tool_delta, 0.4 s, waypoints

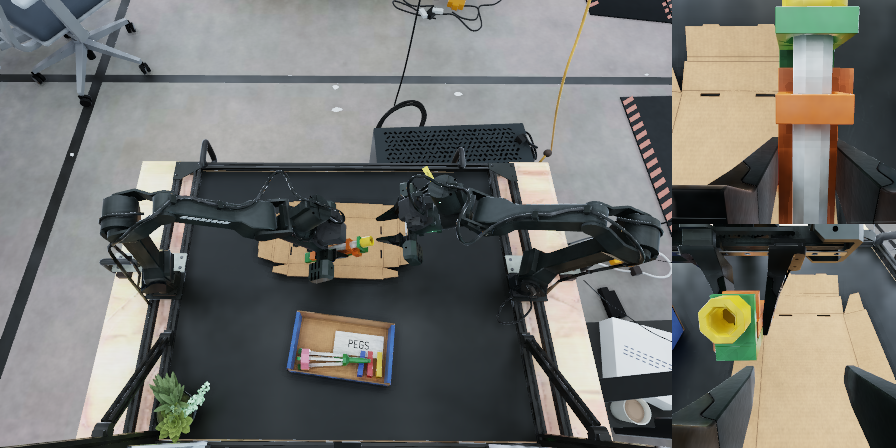R 105 859 385, -88 48 2, 2 0 100, 48. L 16 901 350, 70 72 -1, -3 1 -100, 26. Camera 1025, 0 91 42, 100 0 0

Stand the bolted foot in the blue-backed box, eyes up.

R477506497500497500517 L501515501498491501474
